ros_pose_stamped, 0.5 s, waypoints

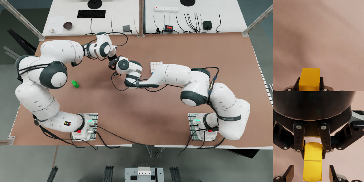R 444 205 132, 35 23 -91, 56 -83 1, 63. L 474 222 116, -29 -20 -94, 56 -83 0, 32. Camera -46 36 1054, 31 2 -95, -1 -100 -2
right_pose: {position: {x: 0.4441, y: 0.2046, z: 0.1316}, orientation: {x: -0.933, y: -0.287, z: -0.207, w: 0.061}}
right_gripper: {position: 0.0629}
left_pose: {position: {x: 0.4744, y: 0.2218, z: 0.1158}, orientation: {x: 0.940, y: 0.290, z: -0.170, w: 0.052}}
left_gripper: {position: 0.0323}

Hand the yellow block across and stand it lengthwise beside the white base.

right_pose: {position: {x: 0.4427, y: 0.2027, z: 0.1321}, orientation: {x: -0.934, y: -0.286, z: -0.206, w: 0.062}}
right_gripper: {position: 0.0000}
left_pose: {position: {x: 0.4742, y: 0.2220, z: 0.1161}, orientation: {x: 0.940, y: 0.291, z: -0.169, w: 0.052}}
left_gripper: {position: 0.0000}
